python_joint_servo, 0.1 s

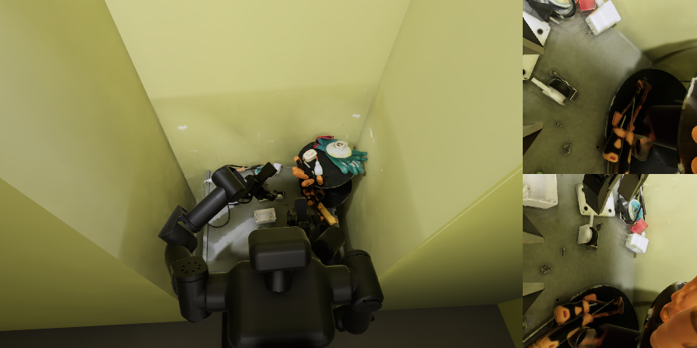R joints 12 -5 13 -147 -44 77 -52, 368 -112 108, 75 3 -66, 4 -100 0, 38. L joints -50 26 -50 -104 46 76 -8, 483 -11 100, 30 -51 -80, -86 -51 0, 64. Camera -171 35 1303, 53 -1 -85, -5 -100 -2
right.servo_j([0.206, -0.094, 0.235, -2.566, -0.774, 1.338, -0.905])
right.gripper.move(0.038)
left.servo_j([-0.873, 0.449, -0.878, -1.821, 0.808, 1.319, -0.137])
left.gripper.move(0.064)

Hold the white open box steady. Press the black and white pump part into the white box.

right.servo_j([0.175, -0.083, 0.294, -2.518, -0.808, 1.303, -0.979])
left.servo_j([-0.996, 0.461, -1.041, -1.721, 0.731, 1.194, -0.333])
